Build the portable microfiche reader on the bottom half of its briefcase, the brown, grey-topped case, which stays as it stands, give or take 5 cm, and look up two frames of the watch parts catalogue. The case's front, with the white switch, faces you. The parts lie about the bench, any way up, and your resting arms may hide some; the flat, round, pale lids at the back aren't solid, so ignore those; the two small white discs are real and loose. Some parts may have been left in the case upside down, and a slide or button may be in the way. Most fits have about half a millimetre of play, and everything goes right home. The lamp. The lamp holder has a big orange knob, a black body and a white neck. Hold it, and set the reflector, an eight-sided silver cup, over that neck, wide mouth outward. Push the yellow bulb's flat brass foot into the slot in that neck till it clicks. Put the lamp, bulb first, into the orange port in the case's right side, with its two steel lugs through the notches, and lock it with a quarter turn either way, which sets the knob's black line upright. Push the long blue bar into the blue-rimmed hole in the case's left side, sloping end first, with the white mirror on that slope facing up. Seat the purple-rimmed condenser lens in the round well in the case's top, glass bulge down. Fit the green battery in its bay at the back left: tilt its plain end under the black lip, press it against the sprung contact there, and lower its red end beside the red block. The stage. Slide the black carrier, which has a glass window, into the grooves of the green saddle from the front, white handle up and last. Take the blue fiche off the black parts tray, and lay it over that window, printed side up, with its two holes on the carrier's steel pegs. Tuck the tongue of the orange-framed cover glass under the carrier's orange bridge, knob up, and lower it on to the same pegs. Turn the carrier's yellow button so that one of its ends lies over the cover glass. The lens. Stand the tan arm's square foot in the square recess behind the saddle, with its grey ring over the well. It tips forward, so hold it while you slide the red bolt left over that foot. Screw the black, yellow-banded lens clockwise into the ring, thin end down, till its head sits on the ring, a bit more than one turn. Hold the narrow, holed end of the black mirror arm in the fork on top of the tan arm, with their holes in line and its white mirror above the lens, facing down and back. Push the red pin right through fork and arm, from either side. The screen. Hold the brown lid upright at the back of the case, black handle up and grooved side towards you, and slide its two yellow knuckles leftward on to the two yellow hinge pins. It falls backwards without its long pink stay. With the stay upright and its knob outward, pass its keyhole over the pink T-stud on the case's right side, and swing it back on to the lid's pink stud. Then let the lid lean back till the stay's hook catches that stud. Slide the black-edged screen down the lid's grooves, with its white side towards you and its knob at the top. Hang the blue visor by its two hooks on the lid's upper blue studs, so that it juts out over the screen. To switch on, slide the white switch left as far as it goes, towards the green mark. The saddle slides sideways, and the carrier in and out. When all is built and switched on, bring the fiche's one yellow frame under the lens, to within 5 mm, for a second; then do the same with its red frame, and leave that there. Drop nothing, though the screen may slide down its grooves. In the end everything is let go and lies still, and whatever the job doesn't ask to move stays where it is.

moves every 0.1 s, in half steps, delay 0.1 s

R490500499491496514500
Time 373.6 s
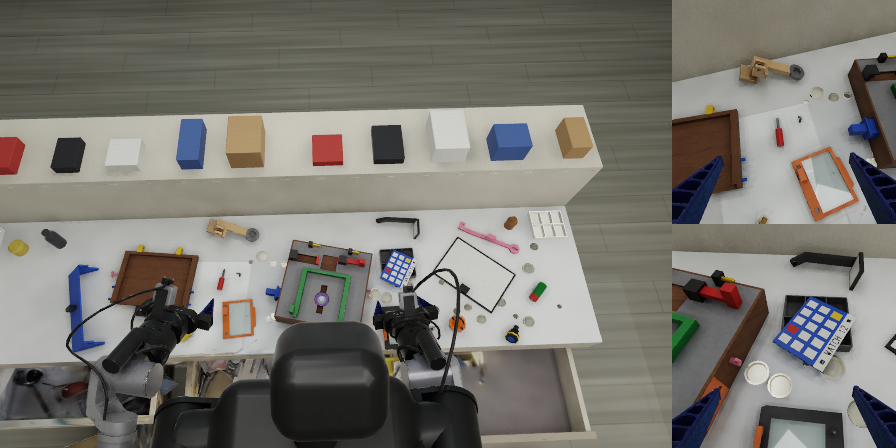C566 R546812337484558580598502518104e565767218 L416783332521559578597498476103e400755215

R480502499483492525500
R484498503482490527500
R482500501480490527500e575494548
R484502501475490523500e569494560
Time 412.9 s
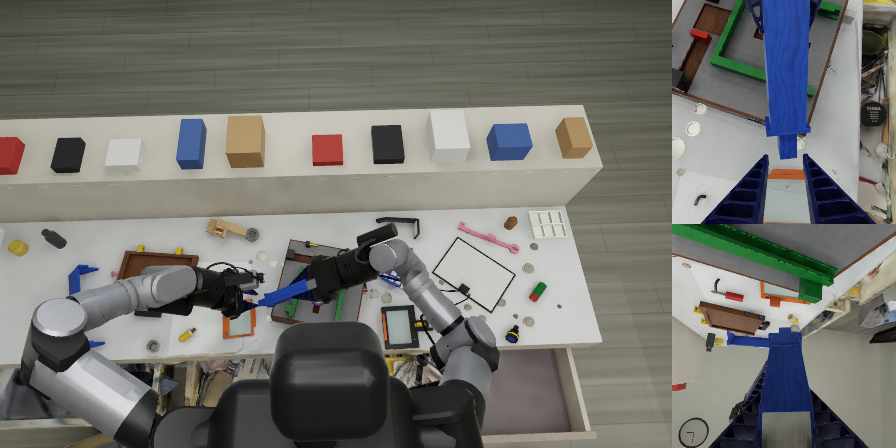C566 R475794336419558487529519406030e573757295 L453802333558581508516499401030e385698287

R500498502581442513490
R500498504581442513490
R500500504583442513490
R500502504581442513490
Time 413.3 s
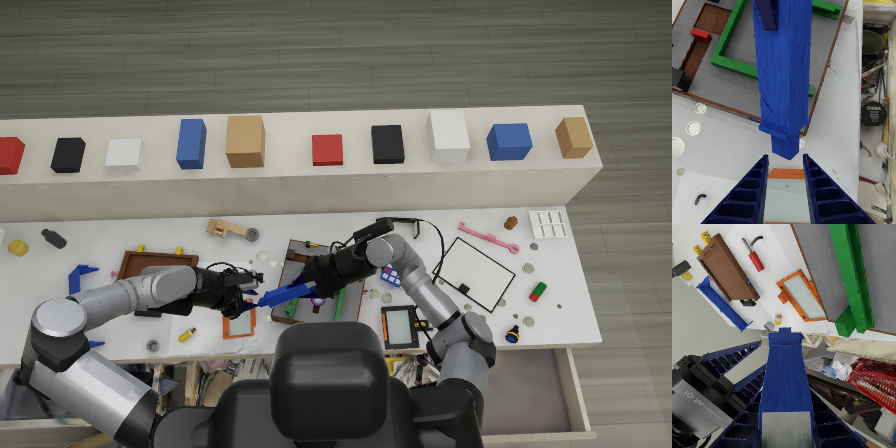C566 R474794336419557487556570456030e571756297 L453802333558581508516499401030e385698287

R500502502582442511490
R500500502582444511490
R500500500583442513490e496506496
R502502500583442513490e498508494
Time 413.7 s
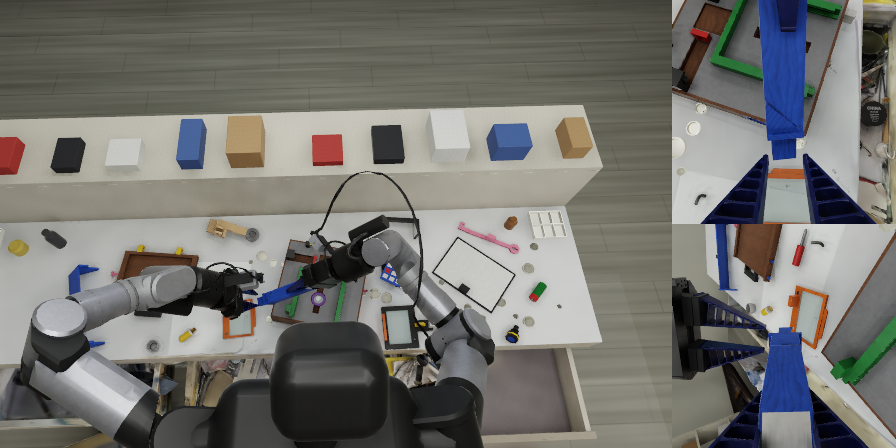C566 R474794336419558488552580532030e570755298 L453802333558581508516499401030e385698287

R500500500581442513490
R502500502583442513490
R502502502583442513490
R502502500582442511490
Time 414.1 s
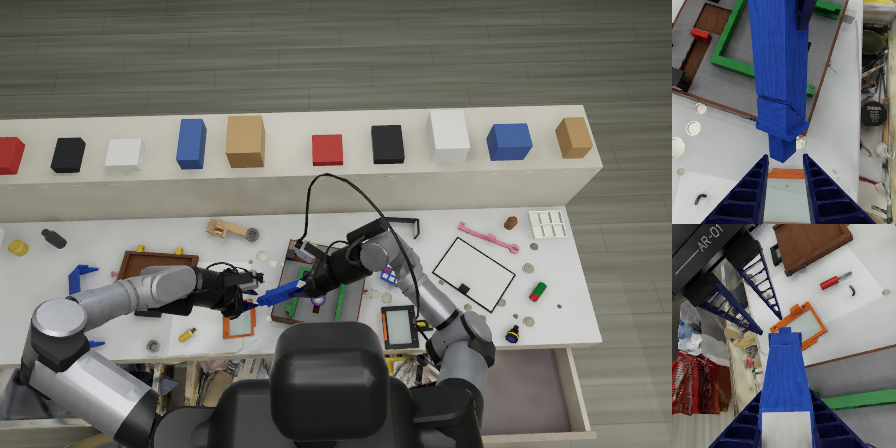C566 R474794337419557488516543589030e571756297 L453802333558581508516499401030e385698287

R502502500582442511490
R502502500546468507490
R502504500510494501490
hold
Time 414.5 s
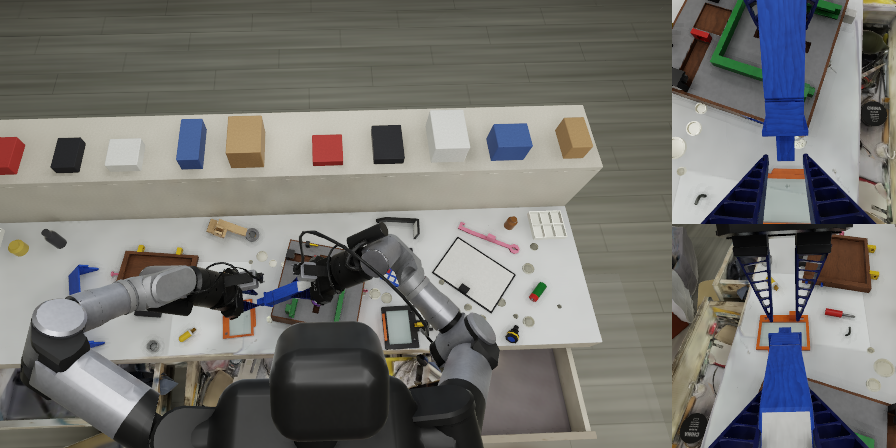C566 R474794336419557487485501599030e573756296 L453802333558581508516499401030e385699287

hold
L504506502
L510512503
L514516503500502502500
L512516501
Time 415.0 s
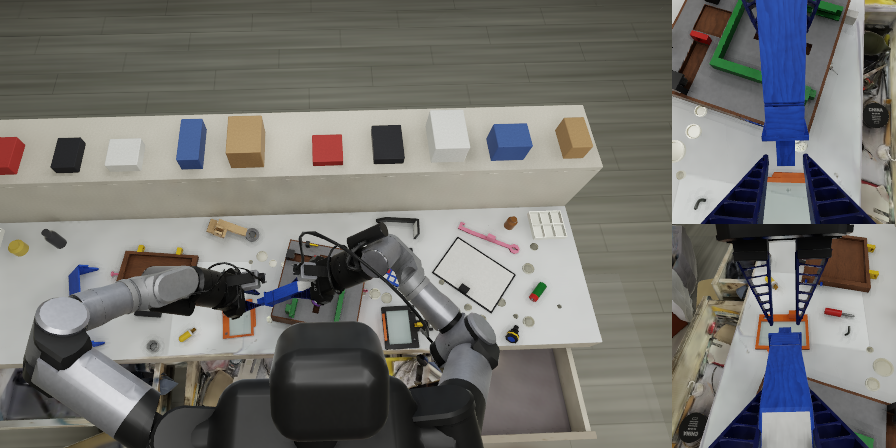C566 R474794336419557487485500599030e573756296 L455804333558581508515499401030e386700288

L510516501e498524502
L508516502e494528498
L510512503
L506508500
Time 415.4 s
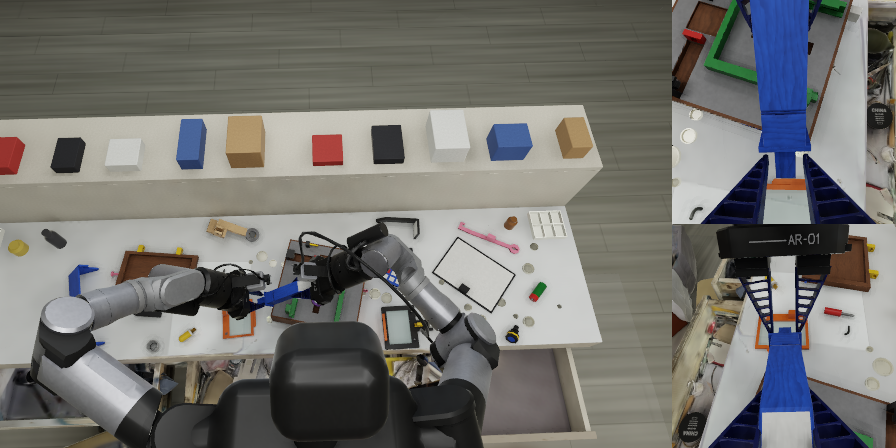C566 R474794336419557487485500599030e573756296 L457807333557582508515499401030e386703289

L504506500
L506508500
L506510500e496520498
L504512500e494522496
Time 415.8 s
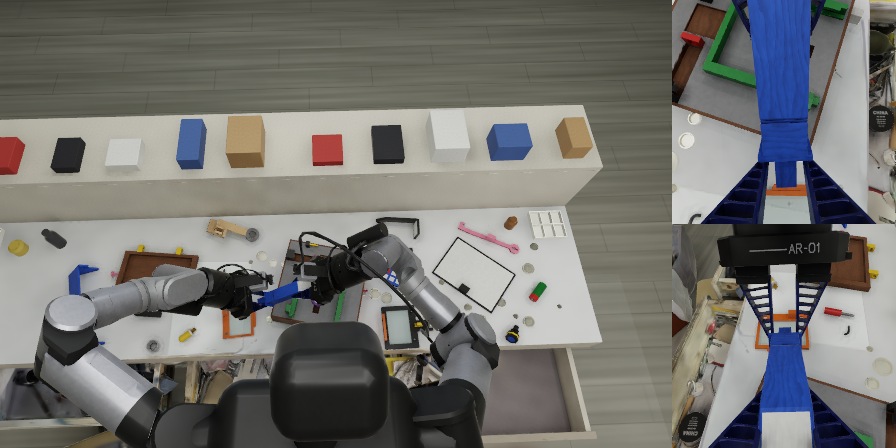C566 R474794336419557488485500599030e573756296 L458808334557582508515500401030e387704290

L506508500
L504504500500498500470
L500502500500498502470
L500502498500500502484
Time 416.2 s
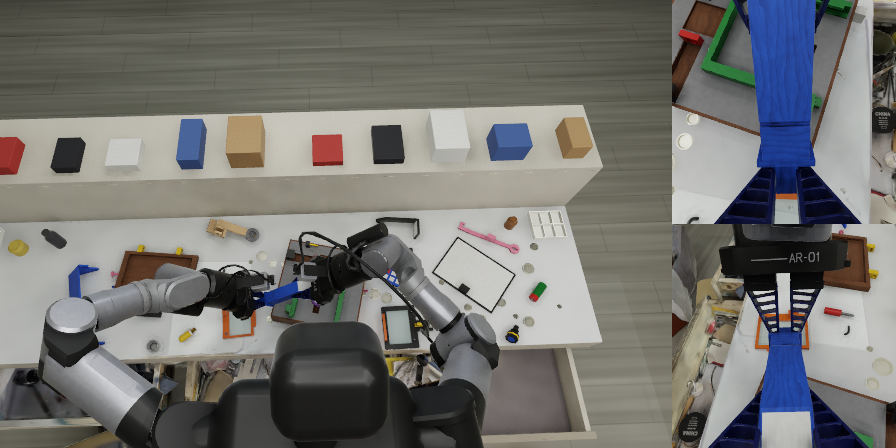C566 R474794336419557488485500599030e573756296 L459809334557582509516500401016e386707290

L500502498500500500485
L500502498498500500485
L500502500498500500485
hold
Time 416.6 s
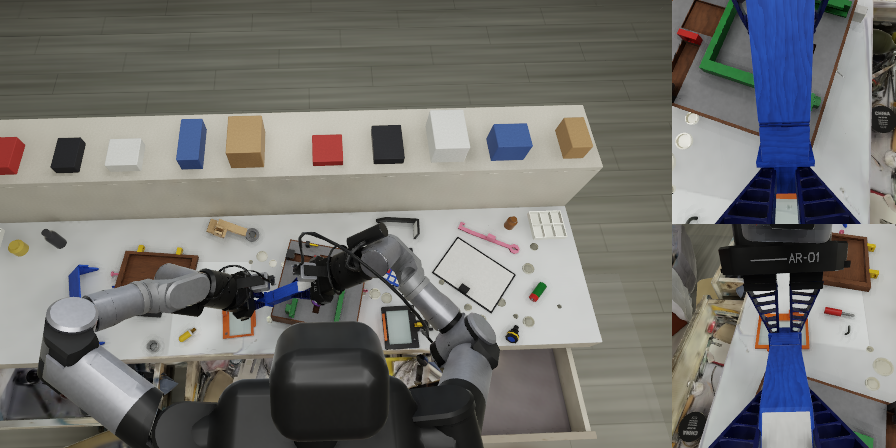C566 R474794336419557487485500599030e573756296 L459809334557582509516499401016e387707290

hold
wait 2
R500498500500500500516
R500498500500500500516
R500498500500500500513
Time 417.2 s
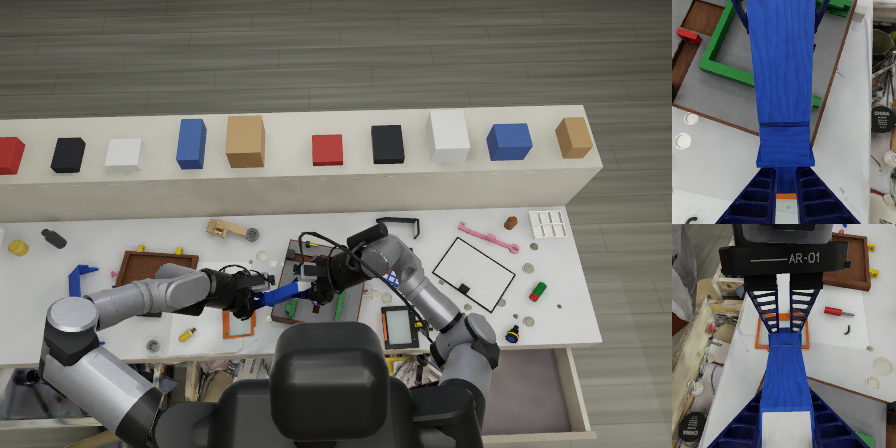C566 R474794336419557488485500599037e573756296 L459809334557582508516499401016e387707290

hold
hold
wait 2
R522486501
R544470506
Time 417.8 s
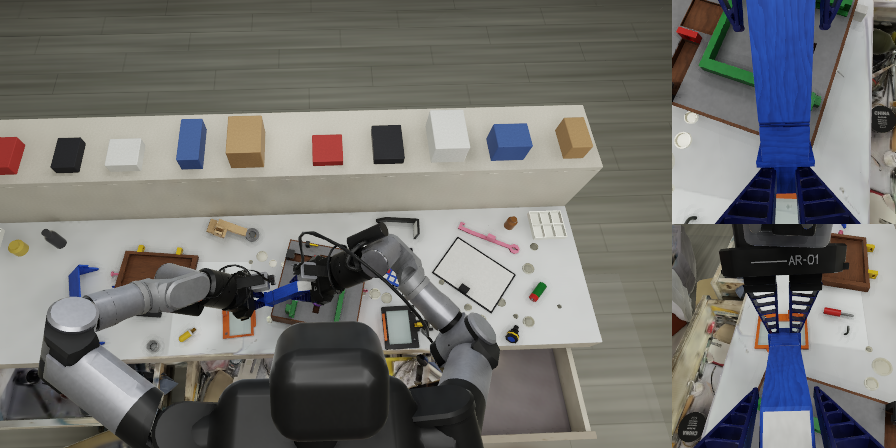C566 R475793336419557487485500599044e574755296 L459810334557582508516499401016e387707290

R553462511
R554462509
R560484505500506498511
R568504504500510494511
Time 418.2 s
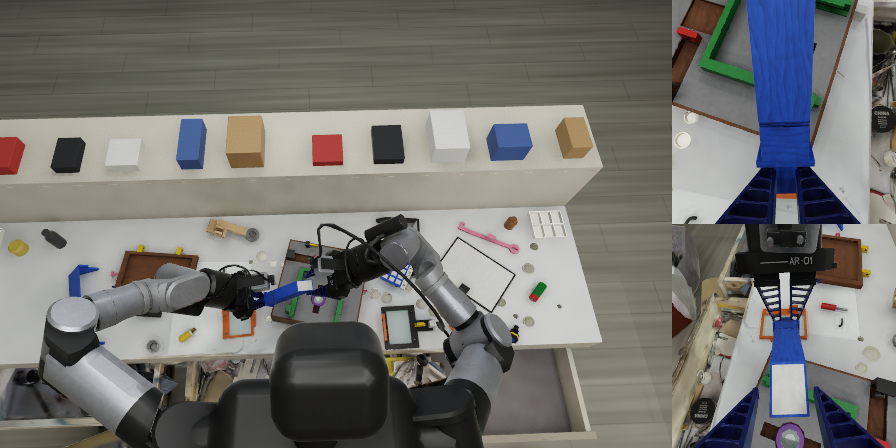C566 R486786338419558488486500599047e581752295 L459810334557582508516499401016e387707290

R548510497498506496506
R538524496500508494500
R542544492500512492500
R551554489501512490500
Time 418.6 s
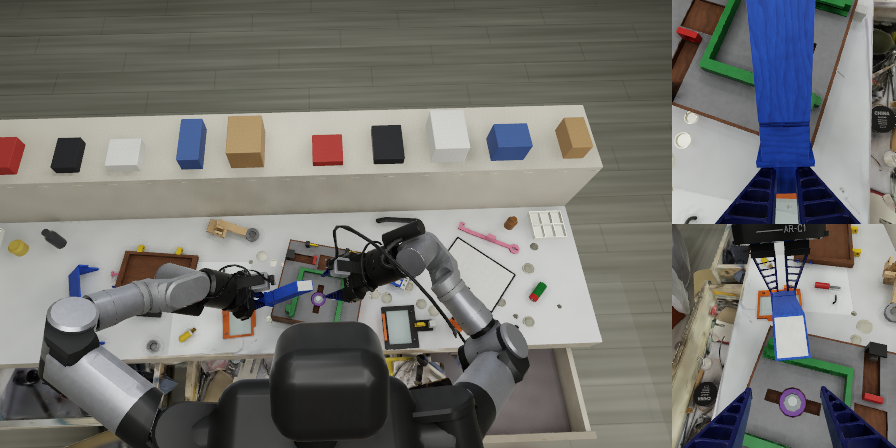C566 R496790338421561493492501600055e588752290 L459809334557582508516499401016e387707290

R551552489501512490500
R551550491501514490500
R551550491499514490500
R549550491499514490500
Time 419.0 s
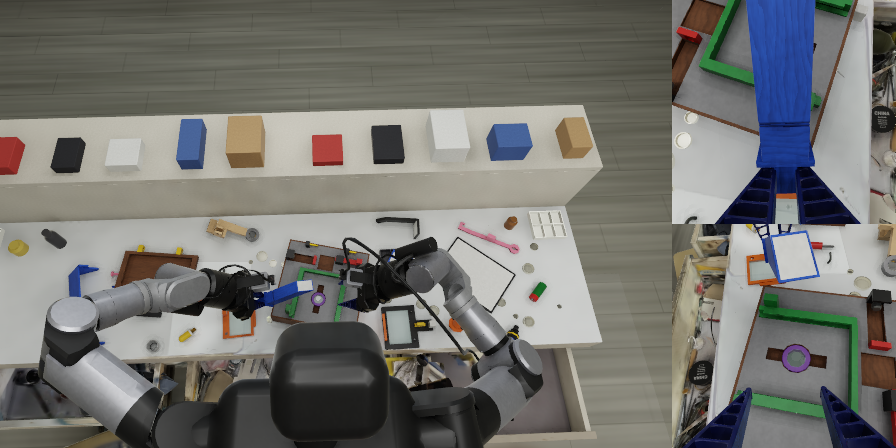C566 R507801336426567500502501600055e594753281 L459809334557582508516499401016e387707290

R551552491501514490500
R551550489501512490500
R549552491501512490500
R544550492501512490500
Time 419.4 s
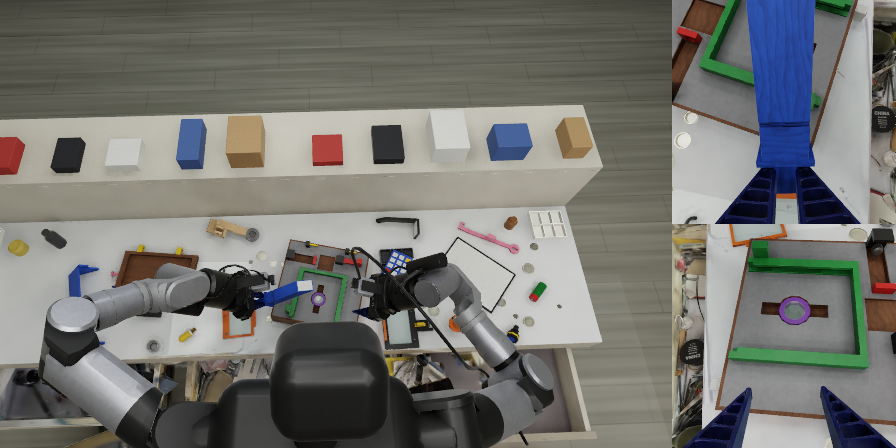C566 R517811334431572507511500599055e598753274 L459809334557582508516499401016e387707290

R539544490498512492500
R526530493498508496500
R512528497500504496500
R504530500
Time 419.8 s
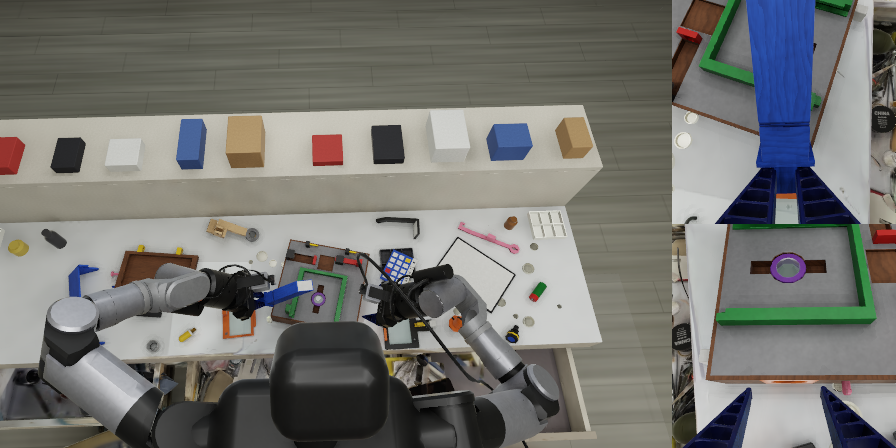C566 R524819333435575512518500598055e600754269 L459809334557582508516499401016e387707290

R498530498
R500524500500502498500e502498504
R498520500e504494506
R498516500
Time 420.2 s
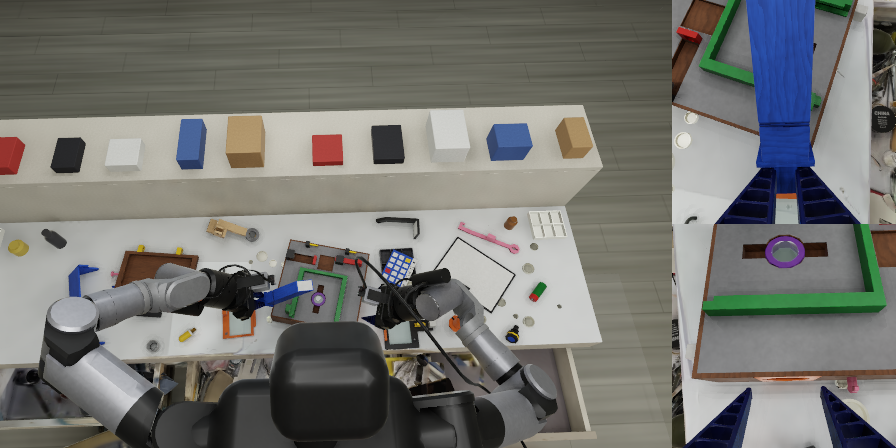C566 R524824333436576513519500598055e599754268 L459809334557582508516499401016e387707290

R496514502
R496514504
R494514502
R496510502
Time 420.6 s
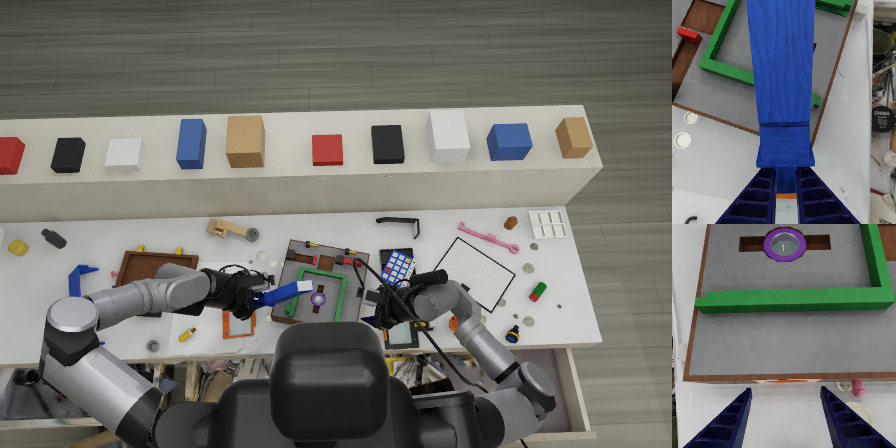C566 R523826333437576513519499598055e599755269 L459809334557582508516499401016e387707290

R498504502e506492508
Re506490508
hold
hold
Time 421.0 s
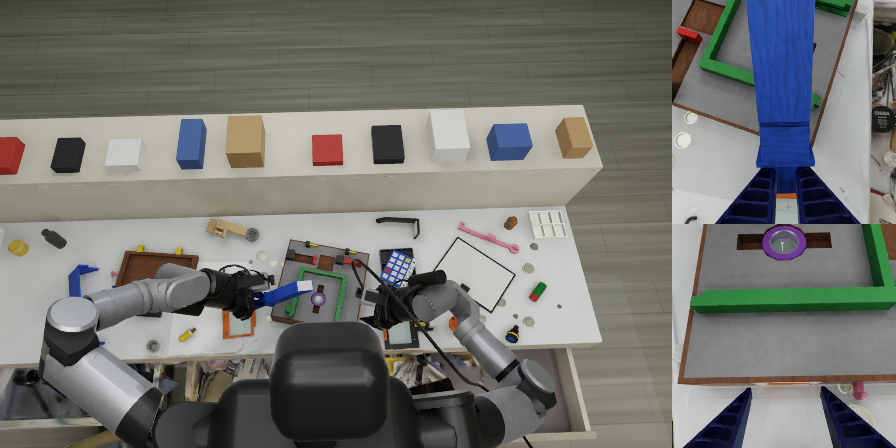C566 R522827333437576513519499598055e599754270 L459809334557582508516499401016e387707291

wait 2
L475508515501510512490
L450518531503518522490
L458514532503512516490
L456516530503512518490
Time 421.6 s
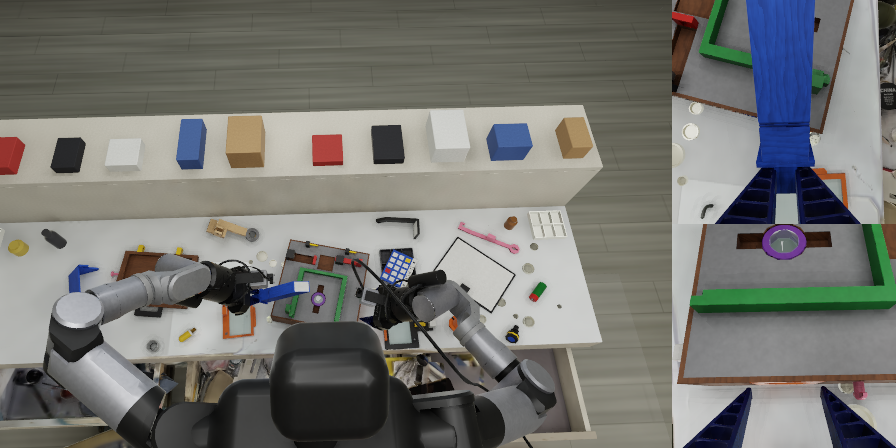C566 R523827333437576513519499598055e599754270 L453811337550586505508501400016e389707293

L446522535503518524490
L458516530503512518490e511514513
L456516528503512518490e509518511
L448520533503516522490
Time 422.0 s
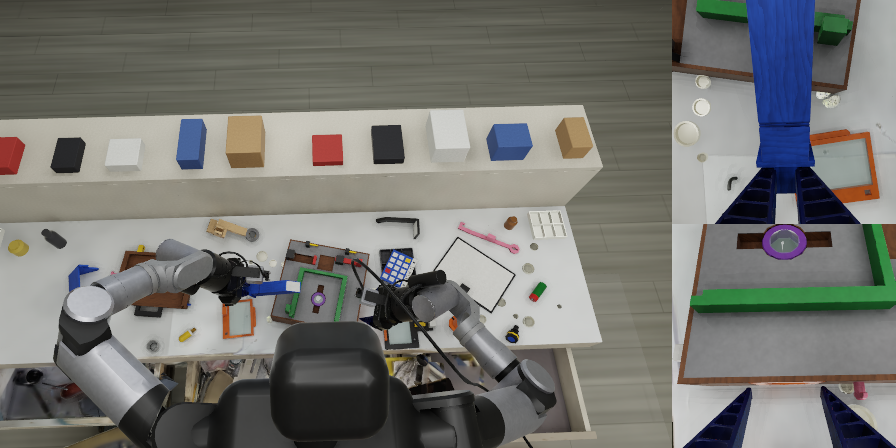C566 R522827333437576513519499598055e599754270 L445815343538593502496503400016e392709296

L460514530503512516490
L458514530501512518490
L444522533501518524490
L456516530503512516490
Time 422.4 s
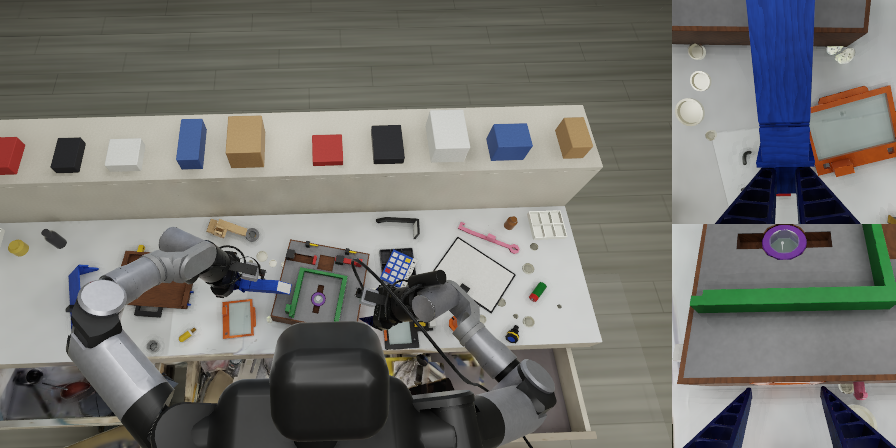C566 R522827333437576513519499598055e599754270 L436818349525597499484503401016e396711300

L454516528503512518490
L444520531503516524490
L459514526501512518490
L465518522501510514490e516526509
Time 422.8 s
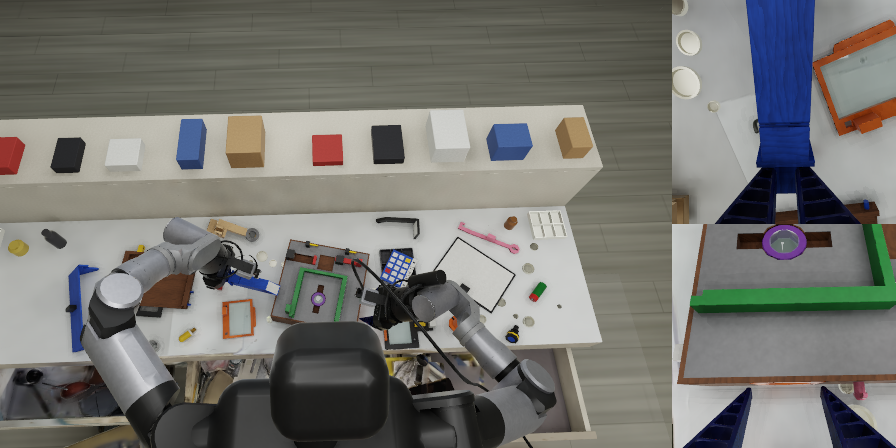C566 R522827333437576513519499598055e599754270 L427822355511599499472502404016e402714304

L467526522503510516490e518530507
L473526517501508512490
L481518513499506510490
L490518505500502506490
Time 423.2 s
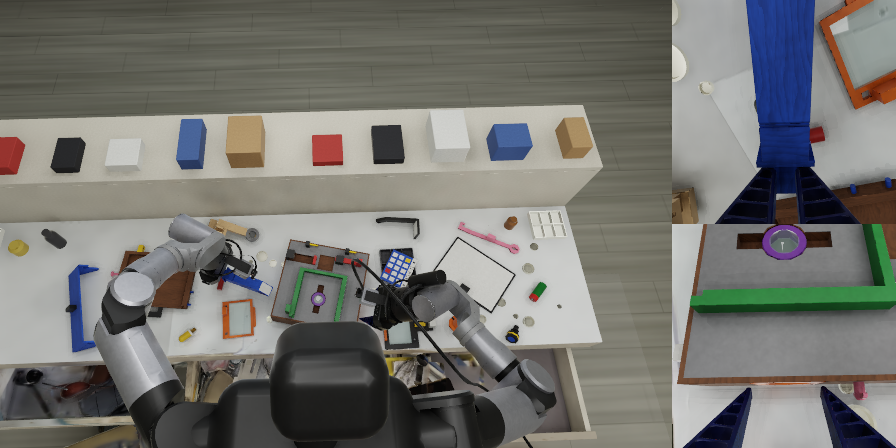C566 R522827333437576513519499598055e599754270 L422826359502600500465500406016e405718306

L498520500
L498518498
L498514498
L498514498
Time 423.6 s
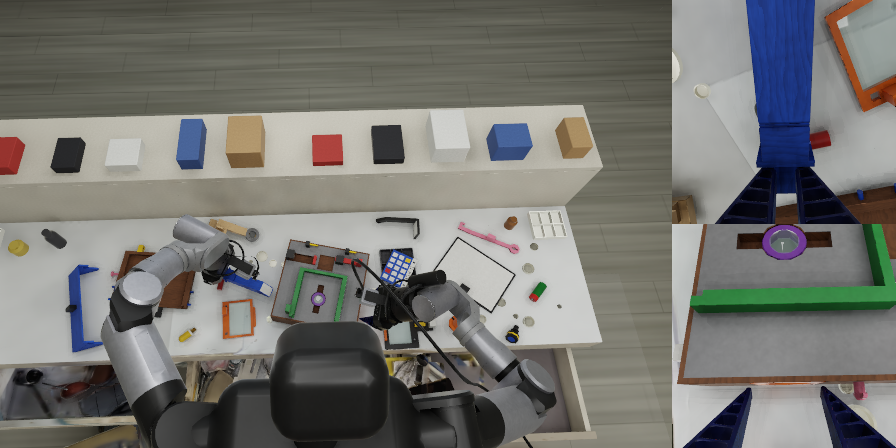C566 R522827333437576513519499598055e599754270 L422829359501600499464500407016e408720307

L498514498
L498512498
L496512498
L496510500
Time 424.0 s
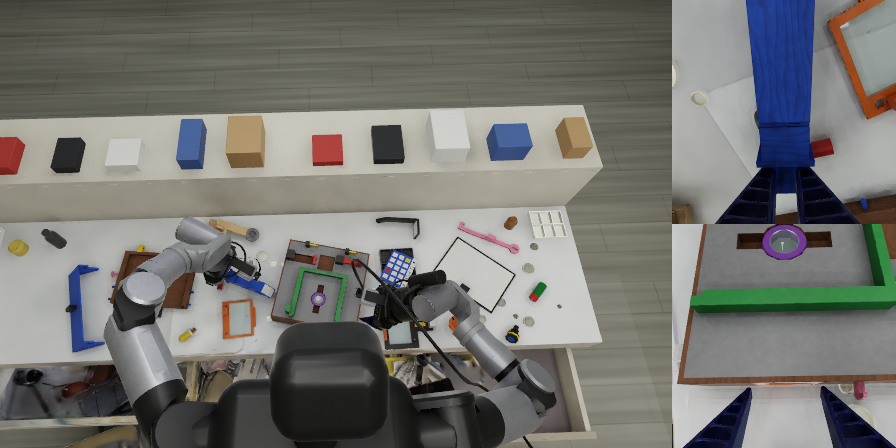C566 R522827333437576513519499598055e599754270 L423831359501600500464500407016e409722307

L494506500
L494502500
L494502498
L494502498
L494502498
L494502500
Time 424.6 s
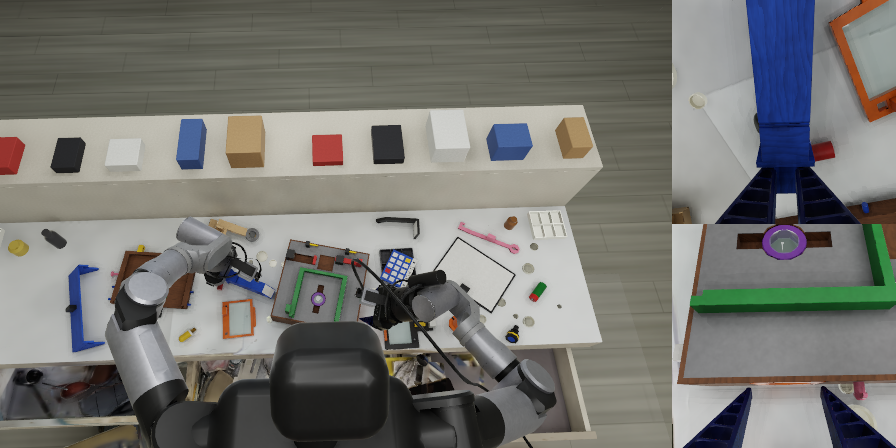C566 R522827333437576513519499598055e599754270 L423831359500600499464500407016e409722307

hold
hold
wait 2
L504500498
L508498498
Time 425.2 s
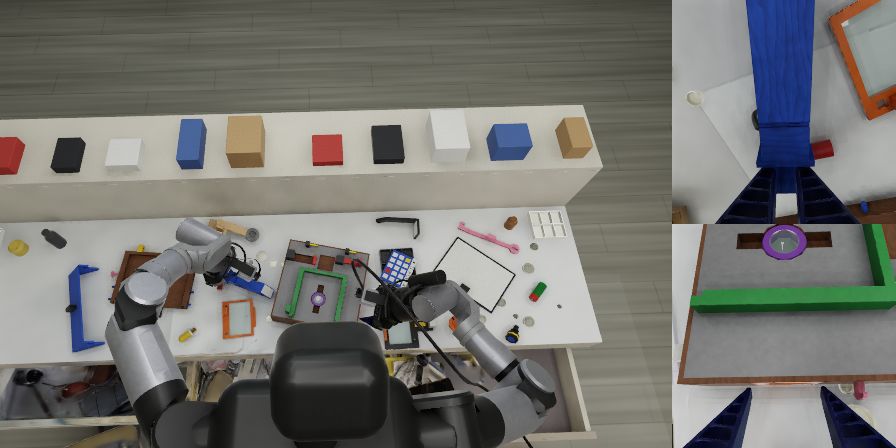C566 R522827333437576513519499598055e599754270 L423832359500600499464499407016e409722307

L510498499
L512496501
L512496499
L512496499
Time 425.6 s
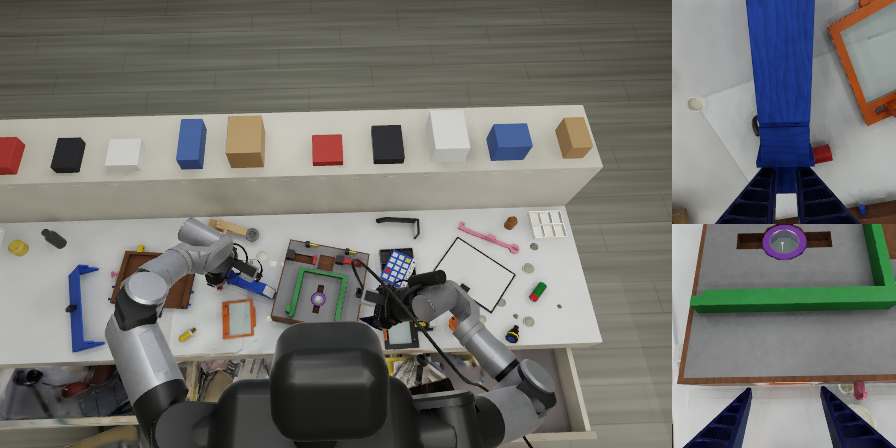C566 R522827333437576513519499598055e599754270 L424832358500600499465499406016e409722307

L512498501
L512498501
L510498501
L508498502
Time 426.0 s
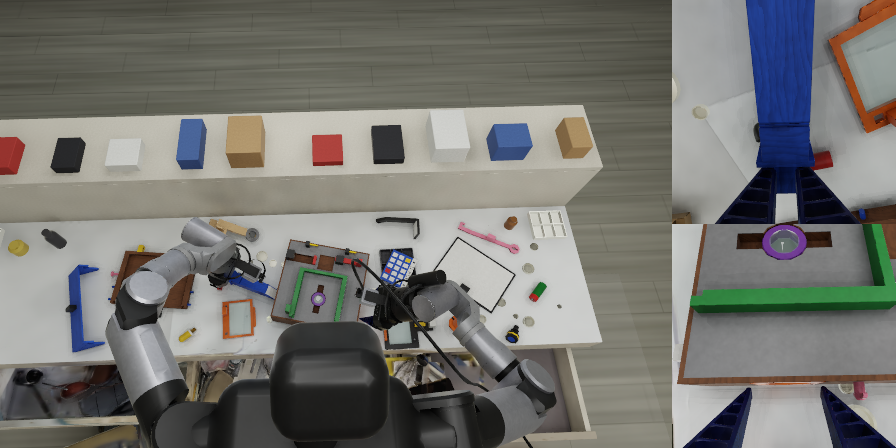C566 R522827333437576513519499598055e599754270 L426831358500600499465499406016e410722308

L508498504e502510498
L504498500500498500490e498508498
L504500494500492500490
L501500490500492500490
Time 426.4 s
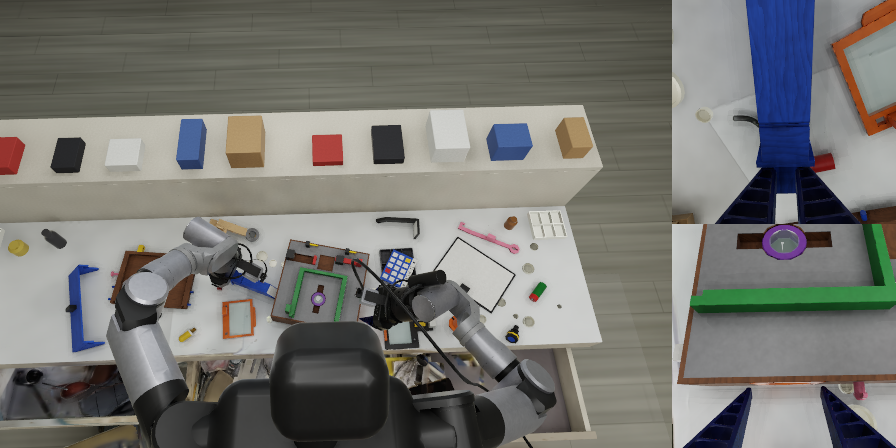C566 R522827333437576513519499598055e599754270 L427831358500600499466499406016e409723307

L498500492500492500490
L496498492500492500490
L498498494
L500498494500496500490
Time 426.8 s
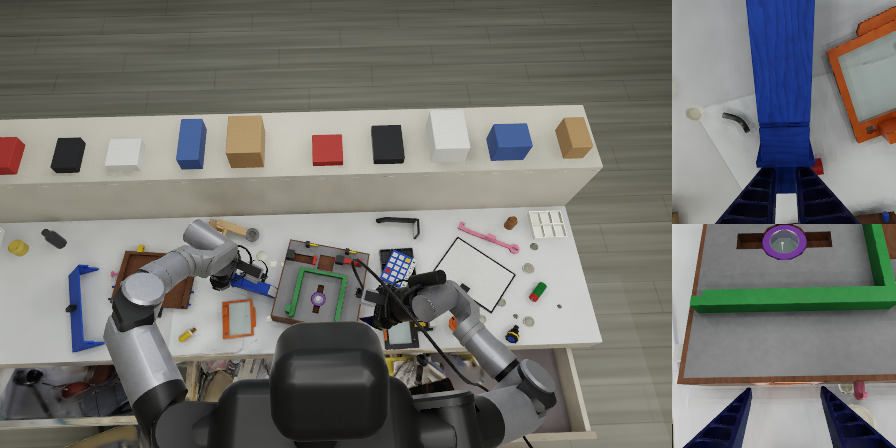C566 R522827333437576513519499598055e599754270 L427832356500600499471499404016e408722307

L500498494500494500490
L500498492500494500490
L500498494
L500498494502496500490
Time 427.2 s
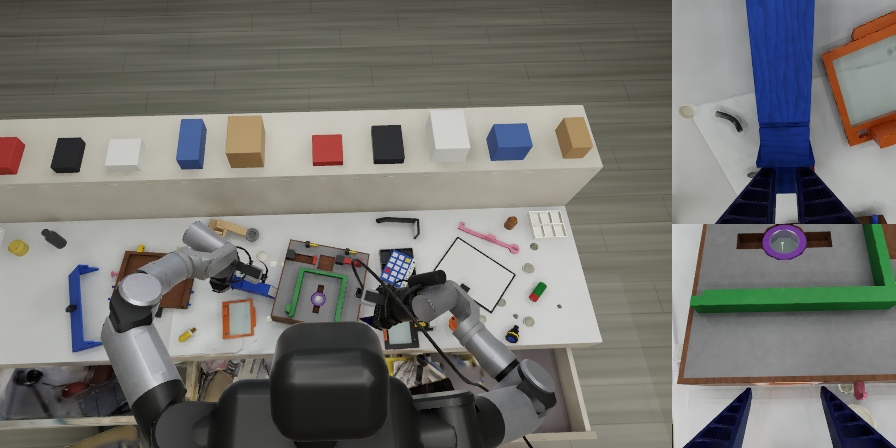C566 R522827333437576513519499598055e599754270 L426832354500600499475499403016e407721306

L498500492500492500490
L499500490500492500490
L500498492
L504498496
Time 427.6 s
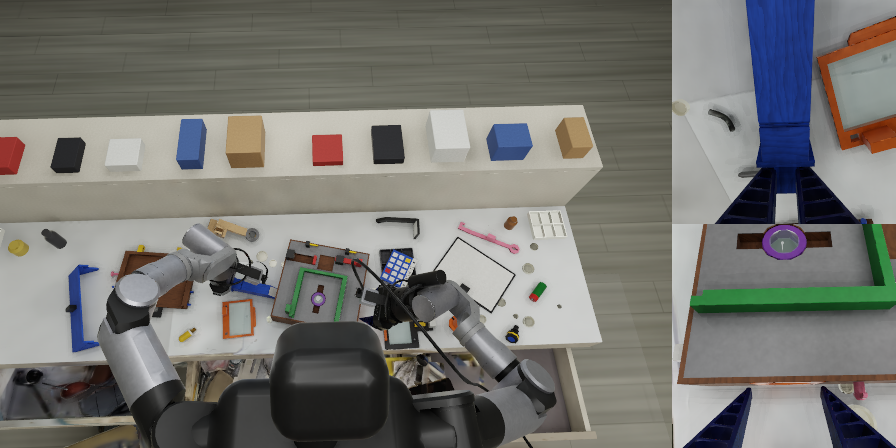C566 R522827333437576513519499598055e599754270 L426832353500600499480499402016e406721306

L508500498
L508500498
L510500497
L512500497e498508498
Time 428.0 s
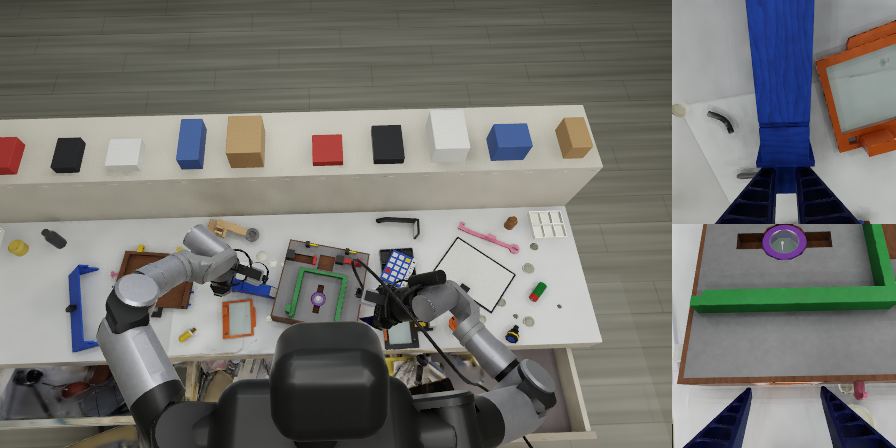C566 R522827333437576513519499598055e599754270 L427832352500600500481500402016e406720306

L512500497e498510498
L514502495
L514502495
L514502495
